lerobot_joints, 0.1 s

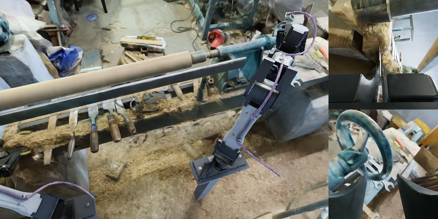R joints -53 106 78 16 0 -21, 336 -770 228, 59 -78 -22, -70 -63 34, 57. L joints 61 119 39 29 78 -25, 284 477 30, 92 -35 -16, 5 -29 96, 3. Camera -208 -9 854, 52 -16 -84, -30 -95 0
{"right_j1.pos": -52.6, "right_j2.pos": 106.4, "right_j3.pos": 78.4, "right_j4.pos": 15.6, "right_j5.pos": 0.0, "right_j6.pos": -20.8, "right_grip.pos": 65, "left_j1.pos": 61.4, "left_j2.pos": 118.7, "left_j3.pos": 38.6, "left_j4.pos": 29.4, "left_j5.pos": 78.0, "left_j6.pos": -25.5, "left_grip.pos": 3}

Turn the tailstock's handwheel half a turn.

{"right_j1.pos": -55.9, "right_j2.pos": 106.5, "right_j3.pos": 63.4, "right_j4.pos": 40.5, "right_j5.pos": -8.4, "right_j6.pos": -1.8, "right_grip.pos": 65, "left_j1.pos": 60.6, "left_j2.pos": 121.1, "left_j3.pos": 34.9, "left_j4.pos": 32.8, "left_j5.pos": 79.6, "left_j6.pos": -30.9, "left_grip.pos": 0}
